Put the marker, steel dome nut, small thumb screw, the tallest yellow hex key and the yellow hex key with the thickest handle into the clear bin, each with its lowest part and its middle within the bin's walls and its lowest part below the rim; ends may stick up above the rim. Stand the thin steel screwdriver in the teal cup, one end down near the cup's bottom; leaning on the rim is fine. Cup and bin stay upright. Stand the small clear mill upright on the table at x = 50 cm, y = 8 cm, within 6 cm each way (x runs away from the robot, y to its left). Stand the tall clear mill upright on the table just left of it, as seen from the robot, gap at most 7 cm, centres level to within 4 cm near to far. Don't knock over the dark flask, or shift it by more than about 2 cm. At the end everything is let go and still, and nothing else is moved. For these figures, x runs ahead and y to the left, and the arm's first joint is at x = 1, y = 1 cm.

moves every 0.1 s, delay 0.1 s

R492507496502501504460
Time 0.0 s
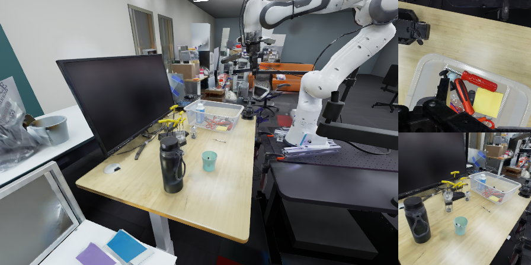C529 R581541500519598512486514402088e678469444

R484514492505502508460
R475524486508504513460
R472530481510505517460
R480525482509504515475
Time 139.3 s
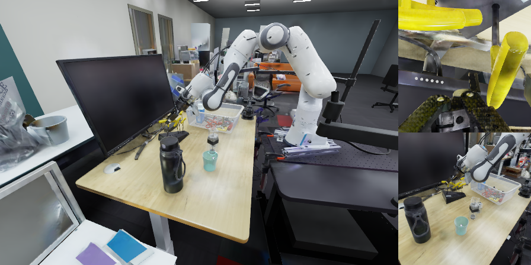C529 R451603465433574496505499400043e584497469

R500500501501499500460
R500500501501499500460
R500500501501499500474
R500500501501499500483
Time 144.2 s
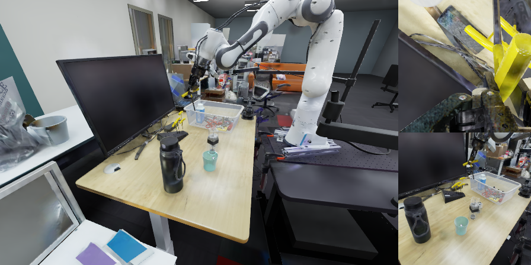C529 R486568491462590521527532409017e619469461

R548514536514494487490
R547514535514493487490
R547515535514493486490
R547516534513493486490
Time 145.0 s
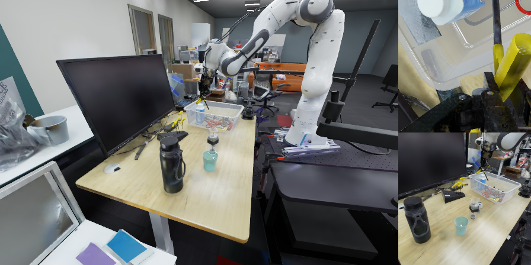C529 R507582508482593533552538423017e620469463

R541528524508491486490
R539532522507491485490
R537535520506491485490
R528526516505493489490
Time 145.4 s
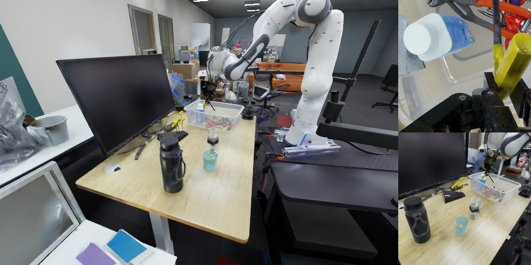C529 R517591514492593536565533431017e619469465

R526528513504493490490
R527530511504492490490
R529534511504492489490
R526528509504493491490
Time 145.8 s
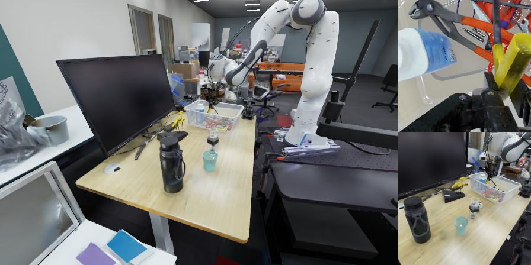C529 R523601516498593537573526437017e616471469

R522527508503495492490
R517523508503496494490
R515521507503496495490
R513518507503497496490
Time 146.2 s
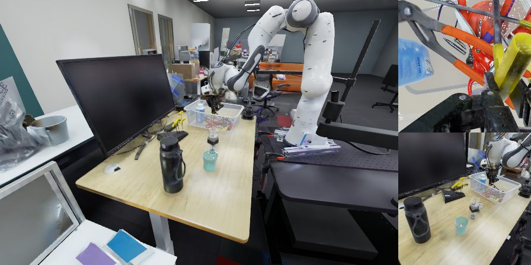C529 R527610516503593536578520441017e613474472

R510511506503498498490
R507509506504498499490
R504507506504499500490
R503507505504500501490
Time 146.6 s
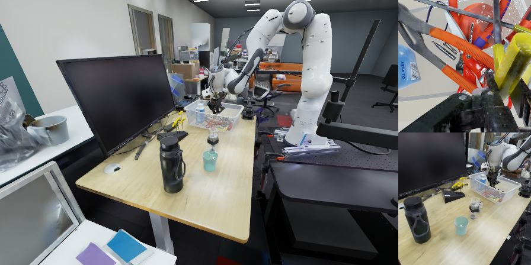C529 R529614517505593536580518443017e611475474

R502508504504500501490
R502508504504501501490
R502508504504502501490
R501506504504502501490
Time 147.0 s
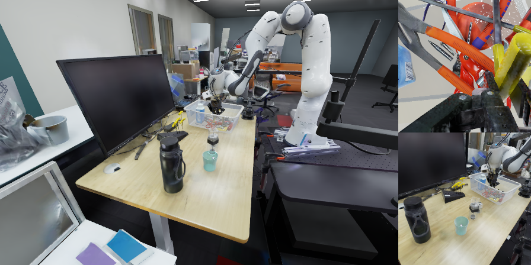C529 R530617517505593536581518444017e610476475

R500503505504502502490
R500501504503502502490
R500500504503502502520
R501499504503502502519
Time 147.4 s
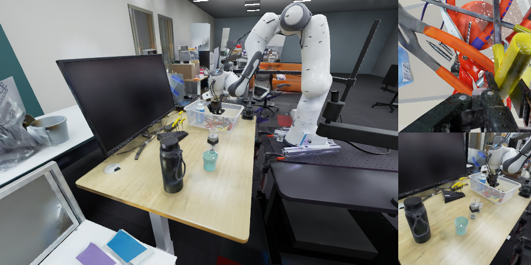C529 R530618517505593536581518444017e609477475

R501499504504502501519
R501499504504502501511
R501499504504502501500
R501499505504502501500
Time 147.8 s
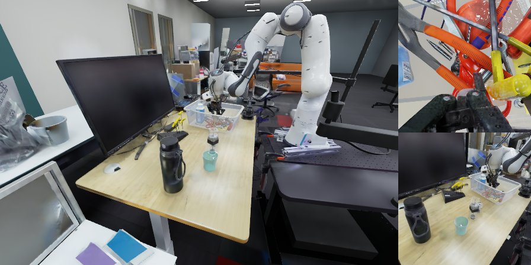C529 R529618517505593536581518444036e609477475

R502499505504502501500
R502499504503502501500
R502499503503502501500
R502499503502502501500
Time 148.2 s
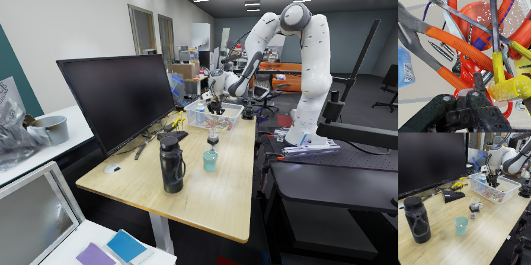C529 R530618517504593537581519444036e609477475

R502499503502502501500
R502499503502502501500
R502499503502502501500
R502499503502502501500
R501499502
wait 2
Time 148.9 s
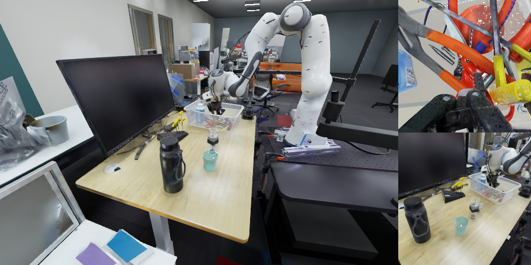C529 R530618518504592538580520443036e609477475

hold
hold
hold
R501488497
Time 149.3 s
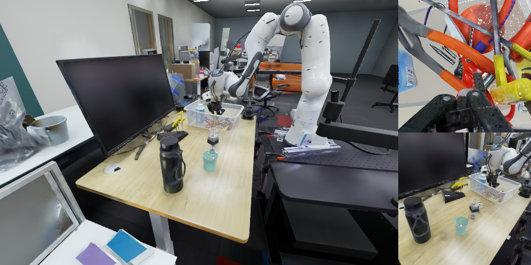C529 R530618518504592539580520443036e609477475

R501476493
R501458489
R503443485501500500500
R507434489504500499500
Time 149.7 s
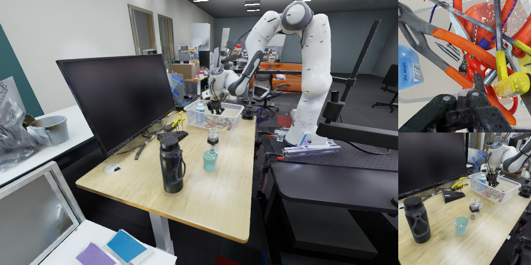C529 R527612517503592539579522443036e612474472

R512431493505500500500
R515442494506499499500
R516454494506498499500
R516473493503498498500
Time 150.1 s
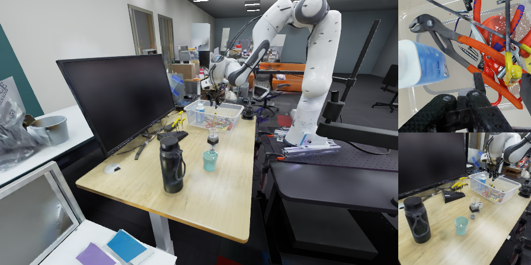C529 R526594517501589546578528444036e619469464

R515486493501499497500
R514495494499499497500
R512498495498499497500
R511498495498499497500
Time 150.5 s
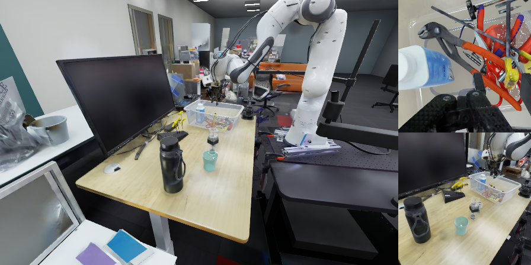C529 R527591516501588548579529445036e622468462

R510497495498499497500
R510497495498499497500
R510497495498499497500
R510497495498499498500
R510497495498499498500
R509496496
R508496496
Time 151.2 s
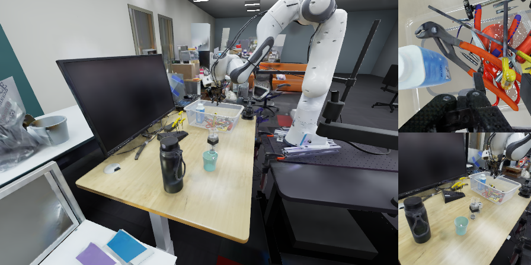C529 R528591516502588547579528445036e622468461

R508496496
R508496496
R508496496
R508496496
R508496496
R507496497
R505496499
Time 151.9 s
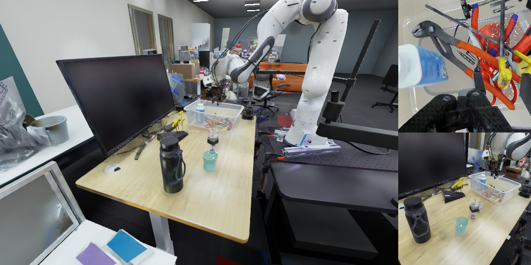C529 R529591515502589546580527446036e623467461

R503498500
hold
hold
R499502501
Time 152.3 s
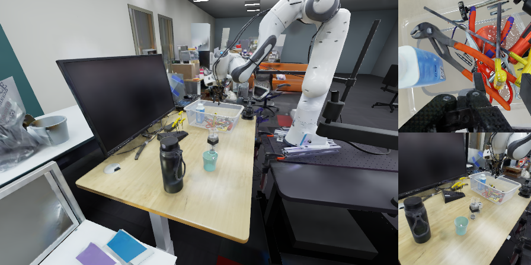C529 R530590514502588547580527446036e624467460

R499501501
R499501501
R498501501
R498501501
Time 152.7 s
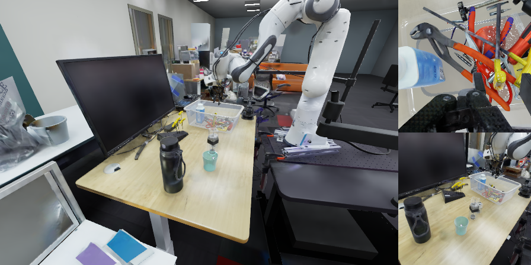C529 R530590515502588547580527446036e624467460

R498501501
R498501501
R498501501
R498501500
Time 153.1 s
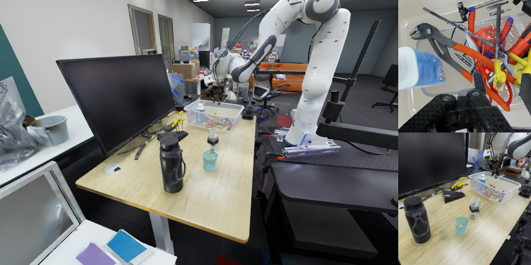C529 R530590515502588547580527446036e624467460

R498501500
R498501500
R498501500
R498501500
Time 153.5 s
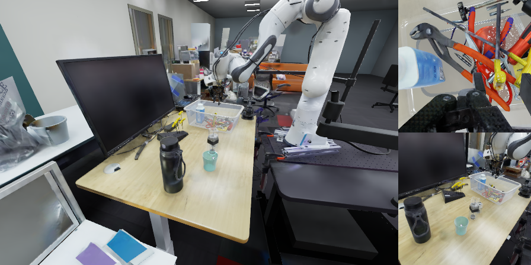C529 R530590515502588547580527446036e624467460

R498501500
R498501501
R498501501
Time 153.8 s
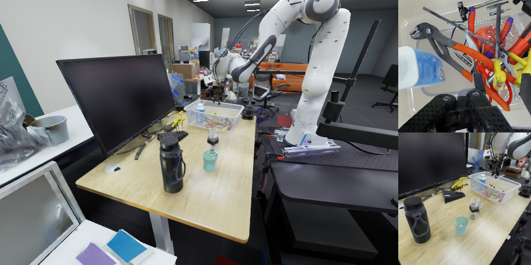C529 R530590515502588547580527446036e624467460

done
